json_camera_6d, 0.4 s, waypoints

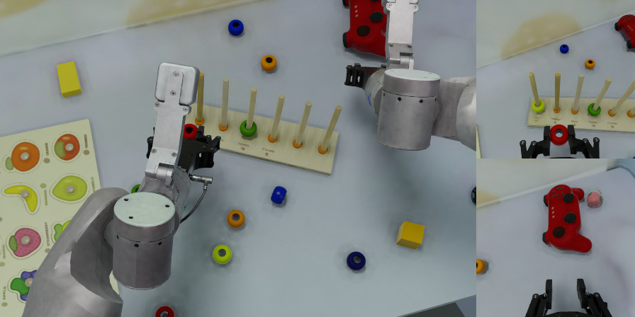R 202 -133 899, 6 -32 95, 100 7 -4, 33. L -69 -34 820, 10 -46 88, 99 15 -4, 24. Camera 842, 0 -41 -91
{"right": {"position": [0.202, -0.133, 0.899], "rotation": [0.056, -0.946, -0.319, 0.997, 0.071, -0.035], "gripper": 0.033}, "left": {"position": [-0.069, -0.034, 0.820], "rotation": [0.111, -0.874, -0.473, 0.988, 0.147, -0.039], "gripper": 0.024}}

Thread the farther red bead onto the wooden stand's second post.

{"right": {"position": [0.202, -0.133, 0.899], "rotation": [0.056, -0.946, -0.319, 0.997, 0.071, -0.036], "gripper": 0.032}, "left": {"position": [-0.059, -0.109, 0.804], "rotation": [0.133, -0.892, -0.432, 0.987, 0.157, -0.019], "gripper": 0.018}}
